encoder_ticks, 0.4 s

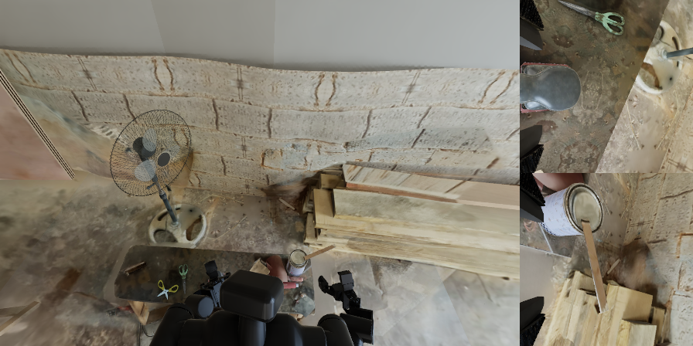R joints 30 -9 -23 -130 -2 39 34, 375 -344 217, 79 20 -58, 25 -97 2, 82. L joints 23 4 -1 -133 49 54 59, 332 233 164, 51 26 -82, 46 -89 1, 82. Camera -101 -29 1443, 68 4 -73, 6 -100 0
2387,1941,1781,571,2031,2494,2436,82,2314,2094,2032,535,2609,2664,2724,82

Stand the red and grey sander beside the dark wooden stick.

2387,1941,1781,571,2031,2494,2436,82,2310,2121,2008,547,2646,2629,2763,82
